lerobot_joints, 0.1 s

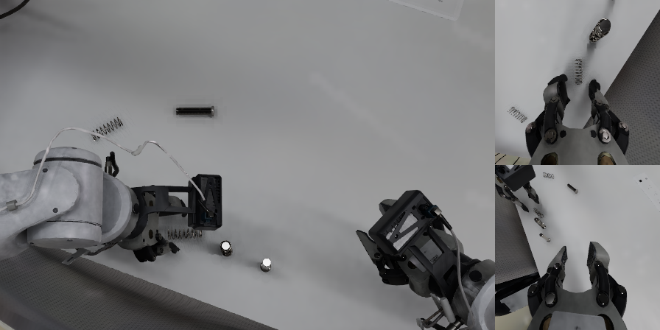R joints -60 -31 48 -106 -37 -29 29, 416 -132 151, 35 74 -57, 91 -43 0, 39. L joints 54 -45 -31 -107 46 -17 -62, 335 130 40, 13 -32 -94, -93 -38 0, 38. Camera 237 -25 926, 25 9 -96, 34 -94 0
{"right_j1.pos": -60.0, "right_j2.pos": -31.0, "right_j3.pos": 48.2, "right_j4.pos": -105.9, "right_j5.pos": -36.6, "right_j6.pos": -29.4, "right_j7.pos": 29.2, "right_grip.pos": 32, "left_j1.pos": 54.4, "left_j2.pos": -45.0, "left_j3.pos": -31.2, "left_j4.pos": -106.9, "left_j5.pos": 45.9, "left_j6.pos": -16.7, "left_j7.pos": -61.7, "left_grip.pos": 31}

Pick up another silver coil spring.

{"right_j1.pos": -60.1, "right_j2.pos": -31.0, "right_j3.pos": 48.2, "right_j4.pos": -105.9, "right_j5.pos": -36.6, "right_j6.pos": -29.4, "right_j7.pos": 29.2, "right_grip.pos": 33, "left_j1.pos": 54.4, "left_j2.pos": -46.5, "left_j3.pos": -30.5, "left_j4.pos": -105.1, "left_j5.pos": 46.7, "left_j6.pos": -16.7, "left_j7.pos": -61.7, "left_grip.pos": 31}
